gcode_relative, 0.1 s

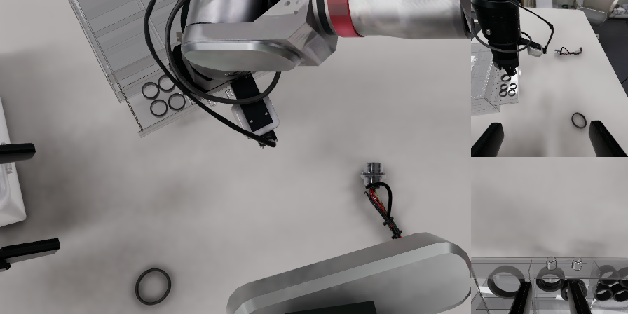R 431 -43 65, 11 2 -99, -21 98 0, 36. L 297 181 205, 1 -86 -52, -100 -4 4, 88. Camera 138 19 848, 22 -6 -97, -27 -96 0

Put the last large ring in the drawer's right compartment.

T1 G91 G1 X-0.3 Y0.7 Z7.9 A0.0 B-0.1 C0.2 S38.2
